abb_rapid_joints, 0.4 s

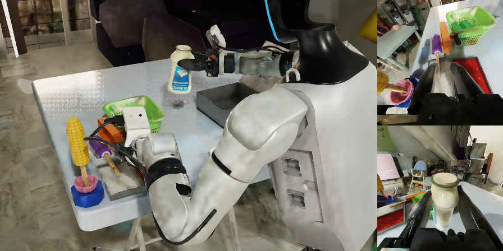R joints -54 -62 44 25 73 -11 24, 430 -166 184, 83 56 -3, 56 -83 0, 44. L joints -33 29 -15 -17 -27 54 7, 364 93 69, 81 -28 -51, -41 -90 -15, 21. Camera -261 594 571, 58 -66 -48, -75 -66 0
T_ROB_R: MoveAbsJ [-54.5,-61.9,43.6,25.0,73.0,-11.1,24.1], vmax, fine, tool0;
T_ROB_R: g_MoveTo 43.7;
T_ROB_L: MoveAbsJ [-33.0,28.6,-14.9,-17.4,-26.5,53.9,6.5], vmax, fine, tool0;
T_ROB_L: g_MoveTo 21.3;

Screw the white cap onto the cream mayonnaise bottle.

T_ROB_R: g_MoveTo 0.0;
T_ROB_L: MoveAbsJ [-48.8,27.5,-16.5,-18.8,-36.6,81.5,3.0], vmax, fine, tool0;
T_ROB_L: g_MoveTo 34.9;
